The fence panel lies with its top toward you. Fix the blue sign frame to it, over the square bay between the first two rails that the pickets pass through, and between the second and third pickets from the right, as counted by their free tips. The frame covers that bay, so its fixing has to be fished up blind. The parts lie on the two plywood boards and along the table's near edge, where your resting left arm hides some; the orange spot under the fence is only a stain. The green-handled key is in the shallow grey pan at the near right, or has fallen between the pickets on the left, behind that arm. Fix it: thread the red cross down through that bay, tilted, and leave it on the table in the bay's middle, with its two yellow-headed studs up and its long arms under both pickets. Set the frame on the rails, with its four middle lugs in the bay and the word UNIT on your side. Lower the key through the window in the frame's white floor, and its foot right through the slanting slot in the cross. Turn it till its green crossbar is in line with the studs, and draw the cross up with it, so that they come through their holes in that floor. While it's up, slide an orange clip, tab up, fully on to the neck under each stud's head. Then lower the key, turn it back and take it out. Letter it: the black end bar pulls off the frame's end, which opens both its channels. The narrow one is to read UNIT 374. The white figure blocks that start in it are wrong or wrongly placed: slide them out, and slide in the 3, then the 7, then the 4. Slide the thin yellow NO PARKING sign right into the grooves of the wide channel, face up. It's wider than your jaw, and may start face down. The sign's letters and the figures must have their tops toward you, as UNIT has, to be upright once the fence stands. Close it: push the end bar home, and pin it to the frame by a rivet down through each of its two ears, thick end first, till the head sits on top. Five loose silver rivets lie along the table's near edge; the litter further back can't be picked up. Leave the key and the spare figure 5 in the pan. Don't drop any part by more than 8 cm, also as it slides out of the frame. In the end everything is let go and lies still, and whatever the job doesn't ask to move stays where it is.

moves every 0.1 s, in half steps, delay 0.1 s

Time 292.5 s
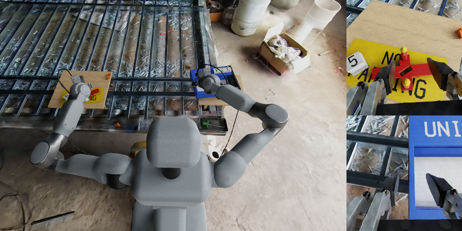C559 R548753471490579561599500517045e622685360 L361755459470572562589499545050e368711322

Re492464501 L484510501
L488508502
L494504501e499486504
Le499486504
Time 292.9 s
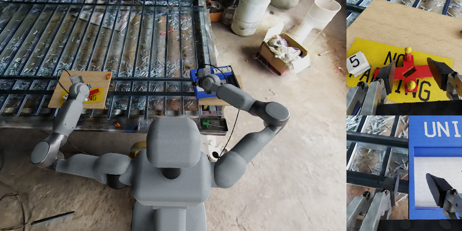C559 R548752471490579561599500517045e621681360 L359757459469573561589499546050e368710322

L496498499
hold
hold
hold
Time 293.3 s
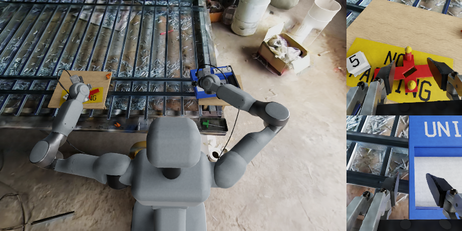C559 R548753471490579561599500517045e621681360 L359757459469573561589500546050e368709322

hold
R499508506500500500489 L495508505498500500487
R498514512500500500489 L492514511498500500487
R500530522500502500493 L491526520498500500491
R499538529e477496522 L486534525
